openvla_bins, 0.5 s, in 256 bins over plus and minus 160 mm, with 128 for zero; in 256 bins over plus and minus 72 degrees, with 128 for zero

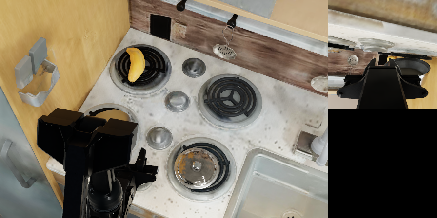R -53 86 912, 20 -56 81, -98 -7 19, 23. Camera 864, 0 -52 -86

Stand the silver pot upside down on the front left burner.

127 131 126 127 128 128 104
